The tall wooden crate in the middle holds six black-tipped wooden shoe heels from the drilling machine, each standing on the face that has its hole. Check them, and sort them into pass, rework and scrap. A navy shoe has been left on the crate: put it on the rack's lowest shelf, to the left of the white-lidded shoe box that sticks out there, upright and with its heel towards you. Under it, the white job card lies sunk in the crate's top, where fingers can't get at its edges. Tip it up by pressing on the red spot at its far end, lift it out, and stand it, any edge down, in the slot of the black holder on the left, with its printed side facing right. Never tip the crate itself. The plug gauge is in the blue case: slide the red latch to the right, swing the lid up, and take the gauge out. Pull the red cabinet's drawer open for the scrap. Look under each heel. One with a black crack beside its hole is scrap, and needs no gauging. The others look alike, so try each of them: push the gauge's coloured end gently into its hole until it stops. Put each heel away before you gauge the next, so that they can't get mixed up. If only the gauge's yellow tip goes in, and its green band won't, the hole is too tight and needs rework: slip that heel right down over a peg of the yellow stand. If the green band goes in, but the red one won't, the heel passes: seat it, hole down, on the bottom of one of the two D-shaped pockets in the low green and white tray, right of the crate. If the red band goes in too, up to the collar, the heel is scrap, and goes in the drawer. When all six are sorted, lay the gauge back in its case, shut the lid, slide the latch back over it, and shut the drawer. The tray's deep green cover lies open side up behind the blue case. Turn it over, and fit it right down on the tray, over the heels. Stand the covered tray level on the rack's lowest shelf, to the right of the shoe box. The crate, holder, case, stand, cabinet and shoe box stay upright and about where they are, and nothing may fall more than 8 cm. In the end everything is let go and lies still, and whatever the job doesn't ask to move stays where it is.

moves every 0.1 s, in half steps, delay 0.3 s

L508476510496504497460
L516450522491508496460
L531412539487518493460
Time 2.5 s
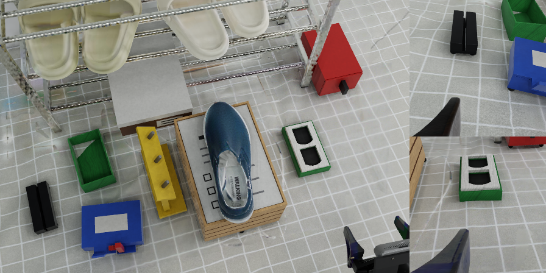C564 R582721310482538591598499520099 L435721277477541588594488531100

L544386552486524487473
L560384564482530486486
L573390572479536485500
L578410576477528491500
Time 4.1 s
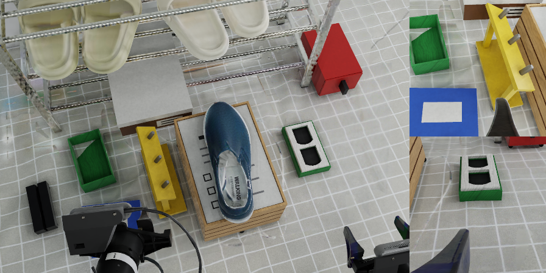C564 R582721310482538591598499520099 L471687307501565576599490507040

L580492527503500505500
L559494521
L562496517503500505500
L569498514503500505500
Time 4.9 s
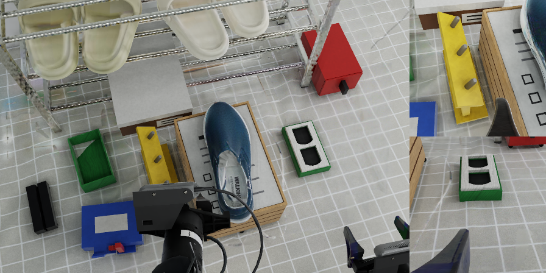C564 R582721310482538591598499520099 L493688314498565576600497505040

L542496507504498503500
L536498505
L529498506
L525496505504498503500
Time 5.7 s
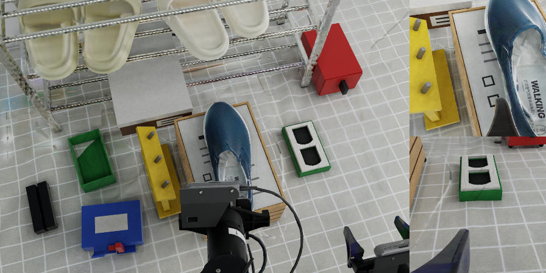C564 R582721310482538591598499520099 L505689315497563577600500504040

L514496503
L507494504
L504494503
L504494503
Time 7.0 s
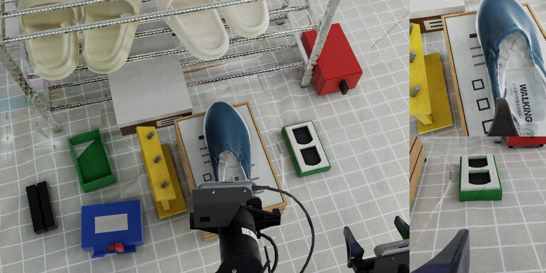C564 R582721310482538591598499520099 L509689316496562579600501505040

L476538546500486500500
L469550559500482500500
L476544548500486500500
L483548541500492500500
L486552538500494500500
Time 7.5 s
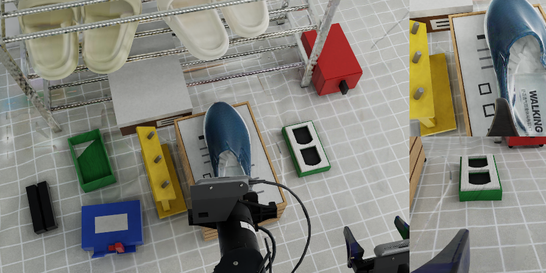C564 R582721310482538591598499520099 L506693322490561578599501512040

L491560535
L491562533
L494544521
L496524511
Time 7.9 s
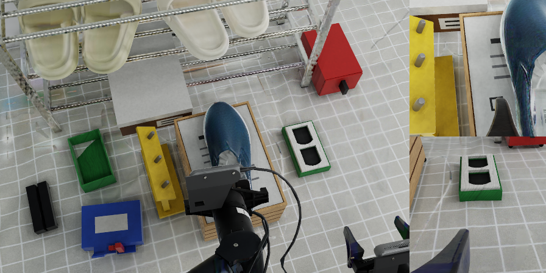C564 R582721310482538591598499520099 L504699327486561578599501517040

L497514504498502500461
L498514502496502501461
L496514501496502501477
L496514501498502502489
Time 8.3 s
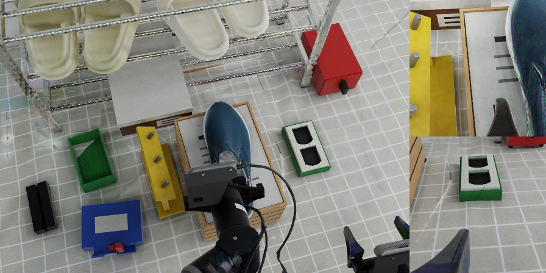C564 R582721310482538591598499520099 L503704330486560578598501518024

L496514499498502502489
L496512499498500502489
L496512499
L496512499
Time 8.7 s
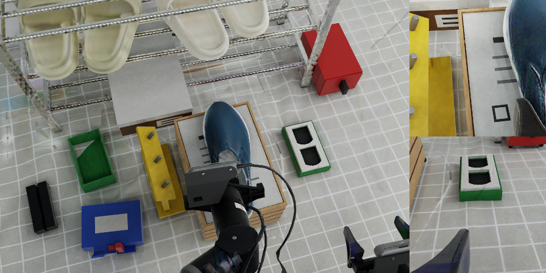C564 R582721310482538591598499520099 L504704331487560579599500516013

L491490494498504502490
L488468491498508502490
L481438486498512502490
L477410481498516500490
L483416484502512498490
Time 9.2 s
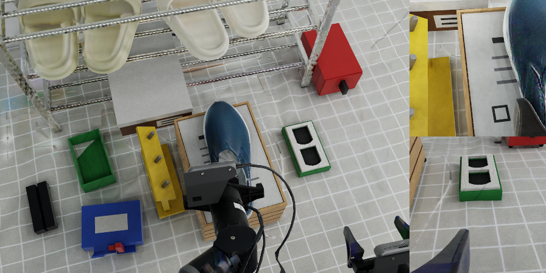C564 R582721310482538591598499520099 L503704331488561579599501514013

L491426492507506495490
L498436500510500492490
L502440502510498490490
L502440502513498488490
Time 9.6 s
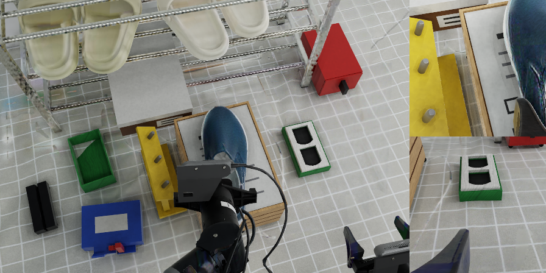C564 R582721310482538591598499520099 L500701328491565575600507507012

L503440505513498488490
L503448505510500490490
L502464502508500493490
L500482500
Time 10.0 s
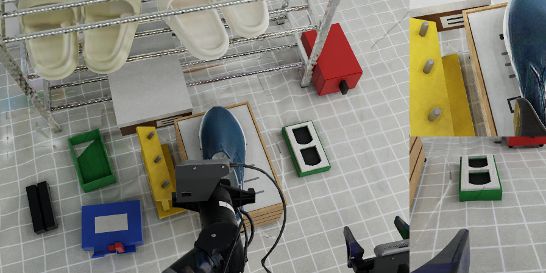C564 R582721310482538591598499520099 L500699328491565575600506507012

L500496500
hold
hold
hold
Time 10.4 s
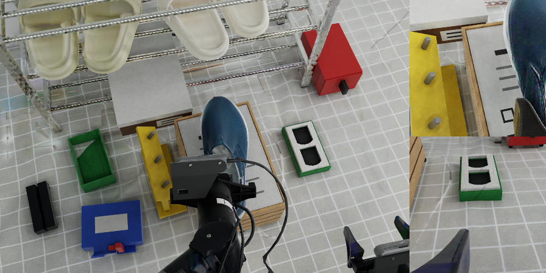C564 R582721310482538591598499520099 L500693328493563578600501508012

L477502495
L451502488502500502490
L430504481504498503490
L418506481
L416506480504500501490
R497484505500500500460 L419508479
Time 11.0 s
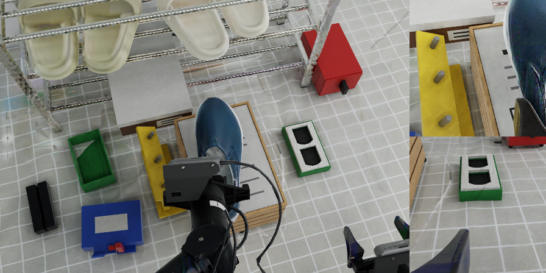C564 R582721310482538591598499520099 L495693327492562578600501509012

R494468509500498500460 L419508477504502501490
R491452514500498500460 L421508477
R488430520502496500460 L423508478504502503490
R483418523502494500460 L423508478
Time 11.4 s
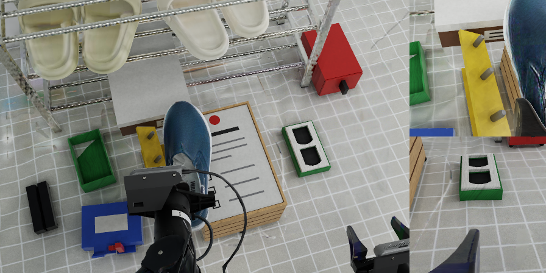C564 R582720310481538590598499520076 L480692324490560579599502511012

R480410526502494500463 L425510478502502500490
R478410526502492500479 L424512480
R477414524500492498500 L426516480500500498490
R475418523498492498500 L428516483
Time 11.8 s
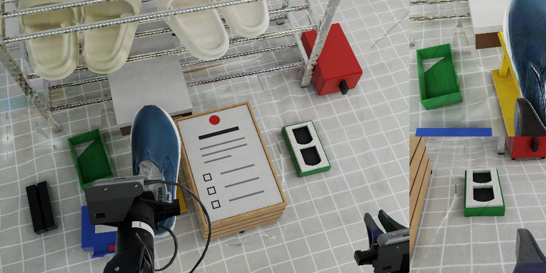C564 R580710313480539590598499522013 L465692320488558581599503512012

R476420526496494497500 L430522492500500498490
R477422530496496497500 L431524500503500496490
R479422532496498497500 L433526506503498496490
R474428537496496497500 L437532515505498495490
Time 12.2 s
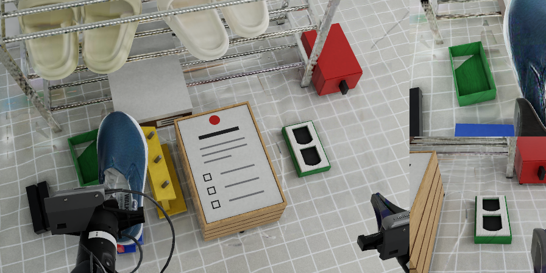C564 R575693318475538589596499528000 L448693317484557580599505516012

R469430542495494497500 L442534525505496495490
R464434546495494497500 L442540533507494495490
R475456532495496497500 L465530529505496495490
R471462533495494497500 L480540539506500493490
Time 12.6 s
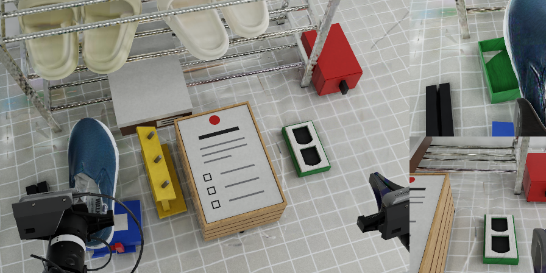C564 R572682322472539588595499530000 L436698317481558579598507519012

R467460542493494494500 L488552549506502491490
R458452553493492496500 L490564559506504491490
R449456557491490496500 L493546543506502491490
R443464558489490496500 L499522526508500491490
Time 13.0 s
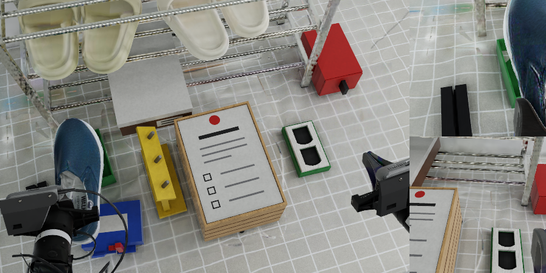C564 R567673328470542586594498533000 L429704320479558578598508520012

R443470559487490493500 L503502515510500492490
R439482559487490493500 L504498511510498492490
R434494560486488491500 L504500509508498493490
R433504557485488493500 L503502507506498493490
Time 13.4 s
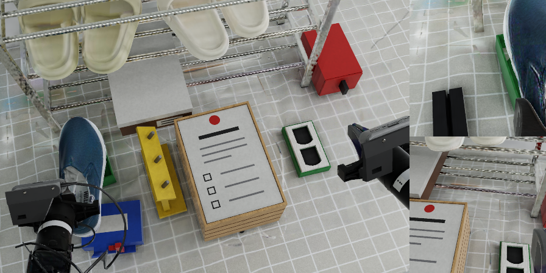C564 R559666337467547582592498538000 L428711325481559578598507518012

R431512555486488491500 L503502507505498495490
R432518553486488491500 L501502504
R432524551484490490500
R433532547484490490500
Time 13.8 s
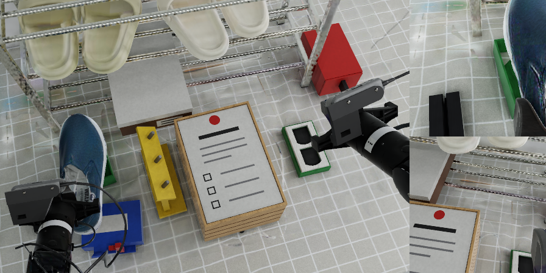C564 R547665349464556575590497544000 L428711326482557580598504519012

R432538543484490490500
R432542541484488490500
R433550535484488490500
R435556529484490490500
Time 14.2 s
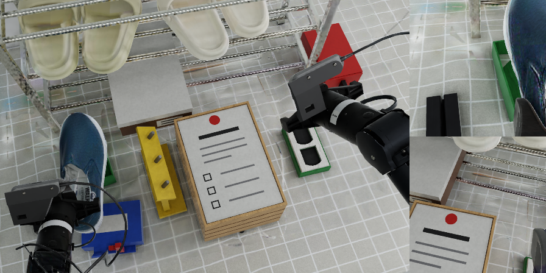C564 R537669356464563569587497549000 L428711327482557580598503519012

R438558524484490488500
R441562520484490488500
R444566515484490488500
R446568513486490489500
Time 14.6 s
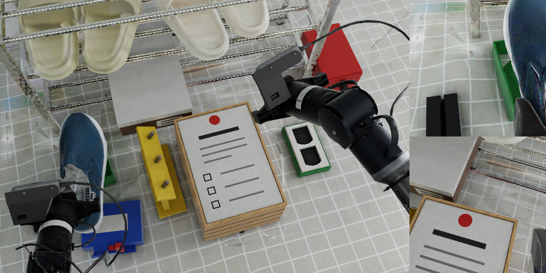C564 R524679362463572559583497556000 L428711327482557580598503519012

R447570511484490488500
R445570511484492488500
R449566510486492491500
R464546505489494494500
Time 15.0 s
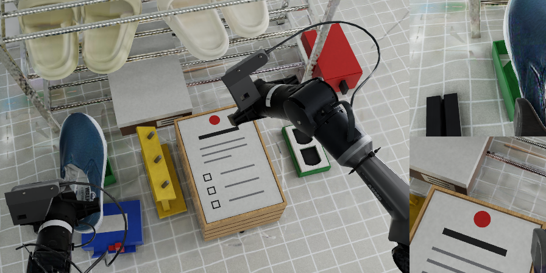C564 R515690365465579550580496560000 L428711327482557580598503519012

R471538504491494494500
R473530504493496494500
R473530504493496494500
R477528503493496494500
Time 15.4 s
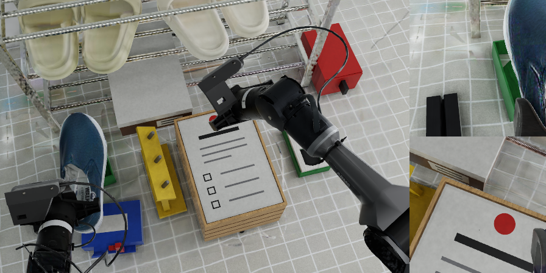C564 R509699366468584544577497563000 L428711327482557580598503519012

R483524503495496497500
R485518501
R487516501496498497500
R485514503
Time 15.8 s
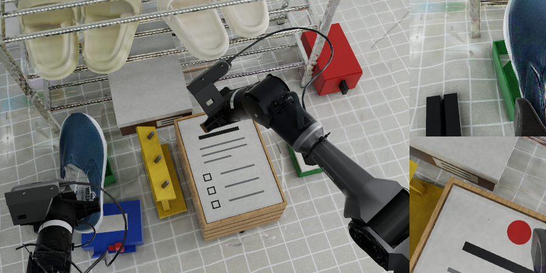C564 R505705366469586540576497565000 L428711327482557580598503519012

R485514503496498497500
R487514501
R492510500
R496504499
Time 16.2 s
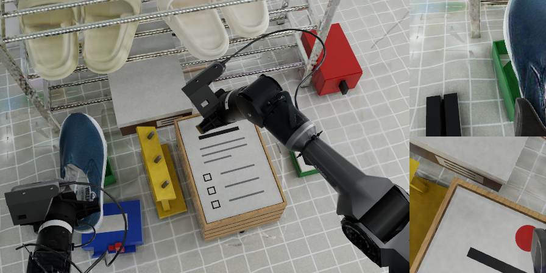C564 R503707367470587538575497566000 L428711327482557580598503519012

hold
hold
hold
L495500522
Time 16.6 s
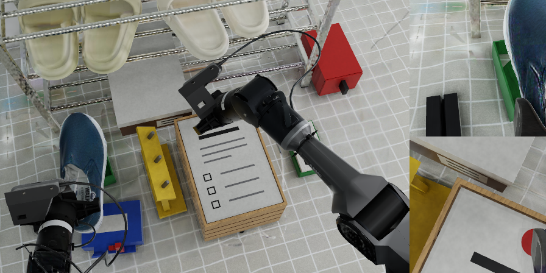C564 R502708367470588538575497566000 L428711327482557580598503519012

L493500545
L485496570
L482488586
L483484580
L485484581
L482486584
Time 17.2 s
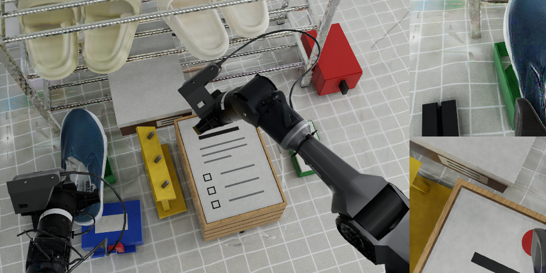C564 R502708367470588537575497566000 L427714333483559579598503519012

L484486576
L484488578
L484490578
L485490572
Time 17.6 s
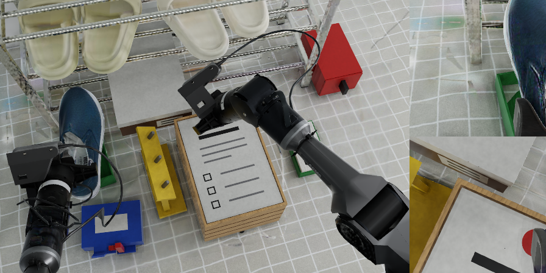C564 R502708367470588537575497566000 L424713348482558580598503519012

L486490575
L486490579
L489488571
L489494573
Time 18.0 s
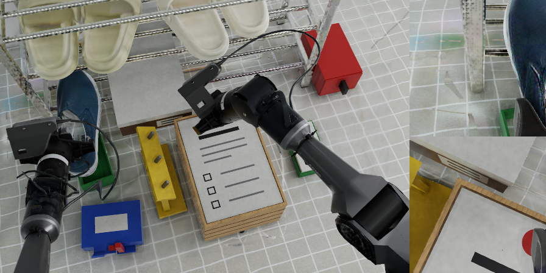C564 R502708367470588537575497566000 L421714359482558580598503520012

L486498575
L489508561
L493516543
L497508522502502500523
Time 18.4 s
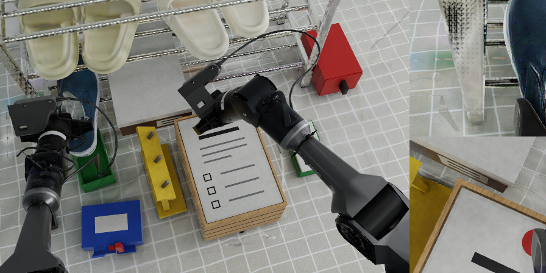C564 R502708367470588537575497566000 L419716374482558579598503520012

L500502510502502500523
L500502502500502502517
L501516494493502503500
L502522492489502502500
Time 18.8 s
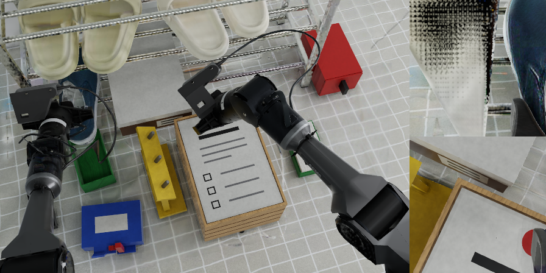C564 R502708367470588537575497566000 L417716380482554582598501520033

L502522490489502502500
L502520492489502502500
L504502480492502500500
L506482471494502501500
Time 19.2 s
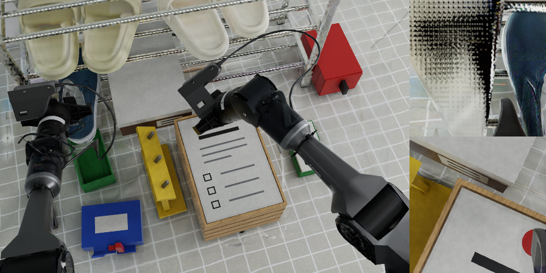C564 R502708367470588537575497566000 L417715381482553583598501520034

L510460451496502501525
L513444437498502498524
L515438430500502498512
L511456445
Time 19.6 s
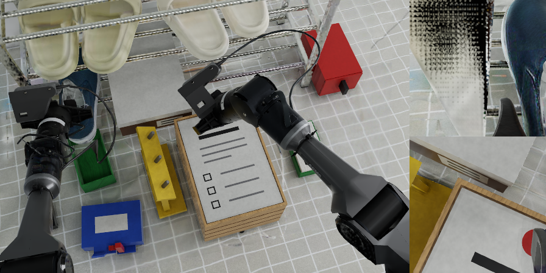C564 R502708367470588537575497566000 L418714377483556581598503519046

L516464442499500496500
L520468433499500494500
L525466421498500491500
L519472441499500494500
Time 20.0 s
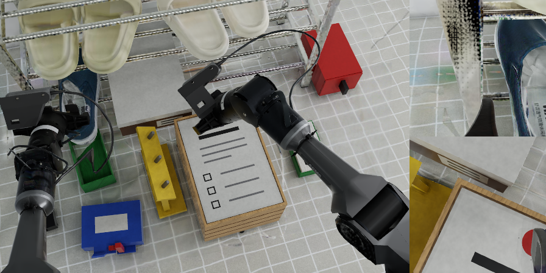C564 R502708367470588537575497566000 L420705369483555582598503518058

L528474443501500488500
L537476438504500482500
L550474429503500476500
L537482451502500482500
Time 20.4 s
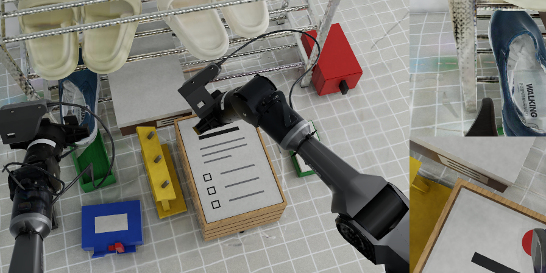C564 R502708367470588537575497566000 L423699358485556582598500518058

L546486455503500476500
L561488452507500467500
L558492455505500468500
L564492456508500463500
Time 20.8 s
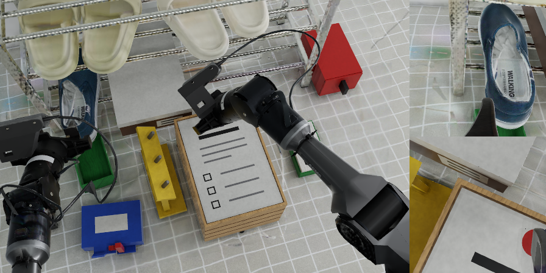C564 R502708367470588537575497566000 L427694350489555583598490520058

L571492454509500459500
L580494449508500451500
L582492450509500449500
L580492451507500448500
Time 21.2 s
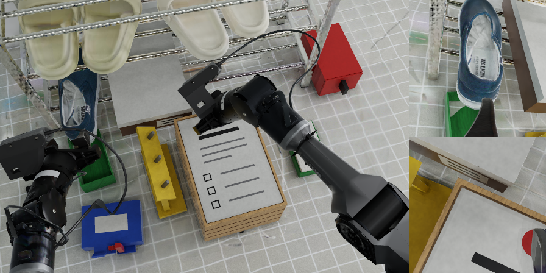C564 R502708367470588537575497566000 L437692342499552585593470520058

L578494449505500448500
L578498449503498447500
L578502449500498449500
L578506449497498448500
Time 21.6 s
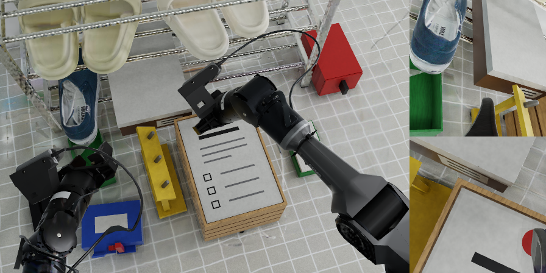C564 R502708367470588537575497566000 L450691334512547587580444519058

L576508449495496448500
R502502500 L576510449493494447500
R502504500 L577512447491494447500
R502504500 L551510462491494463500
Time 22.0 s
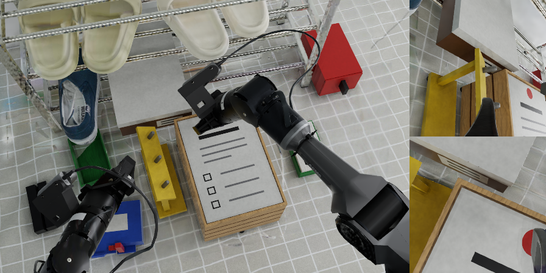C564 R502708367470588537575497566000 L461691327522543587565427520058

R504514503 L551512464493494464500
R505524503 L556516459494492460500
R505532505498500500500 L565520452495494454500
R507534506 L554520458495492454500
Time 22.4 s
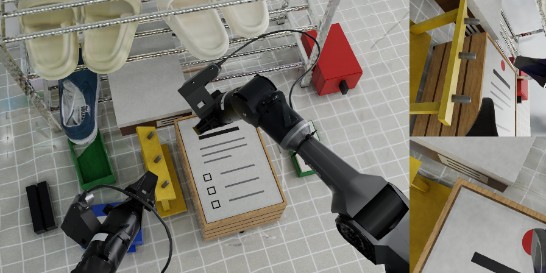C564 R502709367471588537575497566000 L473692319531540586542413525058

R507522508 L541514470500498463500
R505514507 L525506481502502480500
R503512505 L529506478501506478500
R503514505 L536510473499506473500
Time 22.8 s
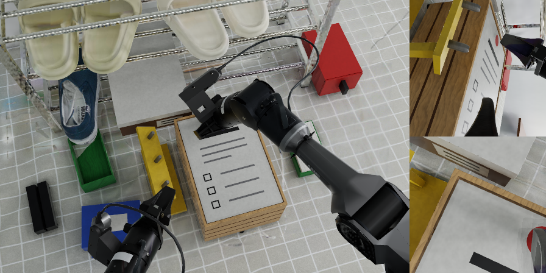C564 R503714366471589536575497566000 L482695313535536586520407530058

R503518505 L539514469498506469500
R503512505 L527508479500504482500
R503510505 L522508482499504484500
R503510505 L520508484499504485500
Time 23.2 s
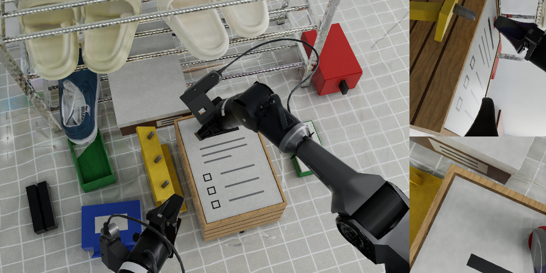C564 R503715367471589536575497566000 L487696310541532586509405531058

R504512503 L520512484497504485500
R506514501 L519512486498504489500
R506514501 L519512486498504491500
R506514501 L519514486498504491500
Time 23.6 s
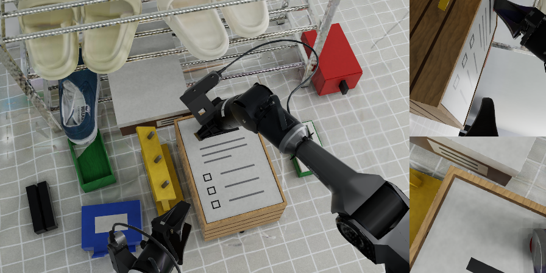C564 R502716367470588537575497566000 L491696307546527585498405531058

R506514501 L517516487496502491500
R506514501 L513516488496502491500
R506514501 L508514493497502495500
R506514499 L503514495
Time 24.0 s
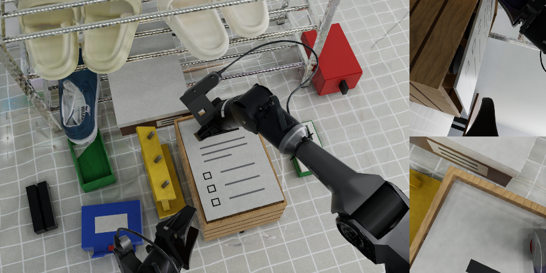C564 R502716367470588537575497566000 L494696305549525584494405531058

R506512499 L503512496
R506510499 L503512496
R506506499 L503512496
R506506499 L501512496
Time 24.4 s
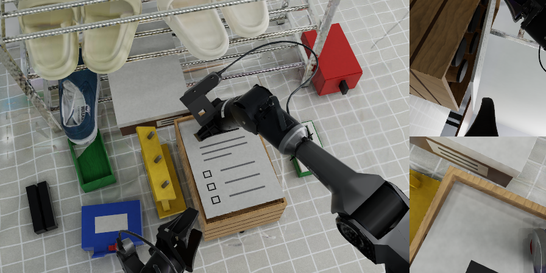C564 R502717367470588537575498566000 L494697305550524583491406533058

R506504499 L503508496
R504502499 L502504498
hold
hold
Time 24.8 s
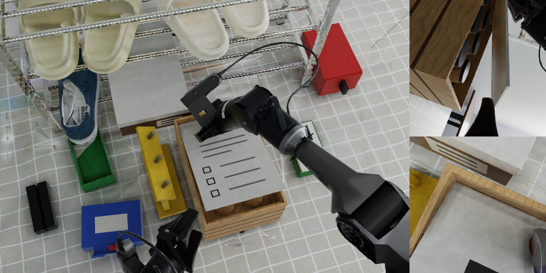C564 R503718367470588537575498566000 L494698305550525583491406533058

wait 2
L503498513496498499500
L506496528494498499500
L517494546491498496500
L522492560489498494500
